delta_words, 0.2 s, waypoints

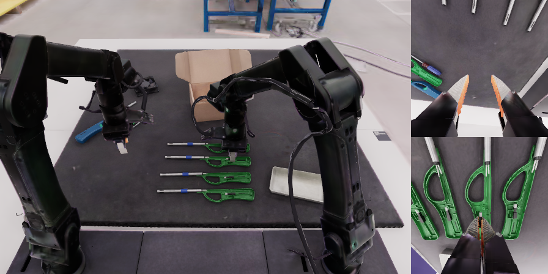R 79 593 541, 2 100 -3, 9 2 100, 5. L -233 525 530, 0 100 -1, 18 -1 -98, 40. Camera 623, 0 69 73, 100 1 0

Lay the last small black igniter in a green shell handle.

R left 6 up 1 away 2 tipaway 1 ccw 2 close 5 L right 1 cw 1 open 1
